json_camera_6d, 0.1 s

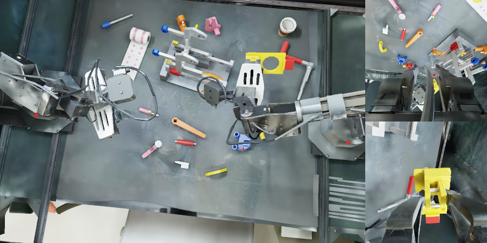R 194 -140 777, 21 -63 75, -8 -78 -63, 26. L -127 -37 695, 55 -1 83, -25 -95 16, 26. Camera 919, 1 -19 -98
{"right": {"position": [0.194, -0.140, 0.777], "rotation": [-0.975, -0.070, 0.209, -0.078, -0.776, -0.626], "gripper": 0.026}, "left": {"position": [-0.127, -0.037, 0.695], "rotation": [-0.793, 0.299, 0.531, -0.254, -0.954, 0.158], "gripper": 0.026}}

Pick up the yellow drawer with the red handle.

{"right": {"position": [0.190, -0.130, 0.773], "rotation": [-0.965, 0.015, 0.262, -0.193, -0.715, -0.672], "gripper": 0.000}, "left": {"position": [-0.096, -0.029, 0.689], "rotation": [-0.710, 0.341, 0.616, -0.305, -0.938, 0.167], "gripper": 0.024}}
